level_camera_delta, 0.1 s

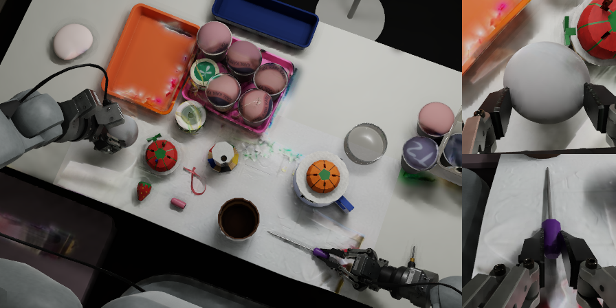R 204 1304 36, -78 53 33, 39 0 92, 18. L -248 1248 304, 30 94 14, 42 0 -91, 56. Camera 1317, 0 98 20, 100 0 0

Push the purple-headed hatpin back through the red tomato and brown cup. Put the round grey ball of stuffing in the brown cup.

R500500500500500500482 L534464477499499499459
